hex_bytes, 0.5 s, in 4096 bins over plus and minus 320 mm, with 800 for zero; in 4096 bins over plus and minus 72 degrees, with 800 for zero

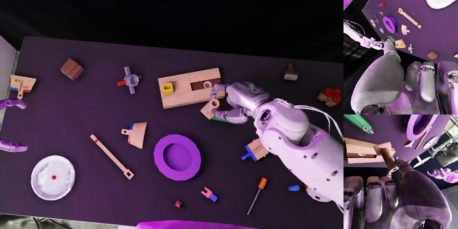R 120 801 241, -54 84 3, -1 3 -100, 24, tips -45 -80 197, -43 -113 199, -24 -78 97, -4 -79 90, 16 -86 80. L -363 693 143, 53 84 -10, -26 28 92, 98, tips -58 48 196, -61 164 193, -24 82 99, -5 83 92, 16 87 82. Camera 953, 0 97 26, 100 0 0

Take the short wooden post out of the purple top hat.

C3169475299E853B01FFF800800800800800800800800800800800800800800800800800800800800800000800800800800800800800800800800800800800800800
